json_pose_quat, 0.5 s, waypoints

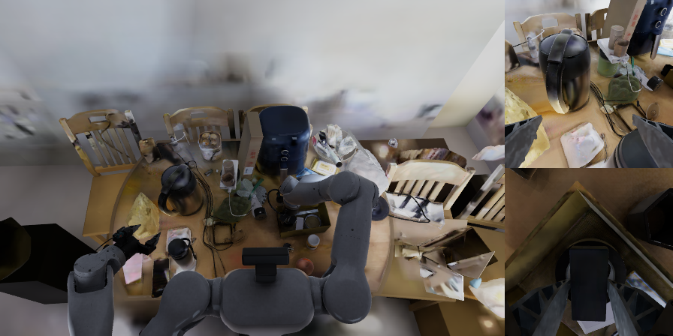R 412 -123 42, 0 0 -100, 78 -62 0, 30. L 249 403 305, 75 -32 -57, -37 -93 3, 83. Camera -148 17 1300, 55 2 -83, -1 -100 -2
{"right": {"position": [0.412, -0.123, 0.042], "rotation": [0.001, -0.900, -0.435, 0.001], "gripper": 0.030}, "left": {"position": [0.249, 0.403, 0.305], "rotation": [0.099, 0.873, -0.160, 0.450], "gripper": 0.083}}

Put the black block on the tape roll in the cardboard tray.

{"right": {"position": [0.412, -0.125, 0.040], "rotation": [-0.002, -0.900, -0.436, -0.003], "gripper": 0.045}}
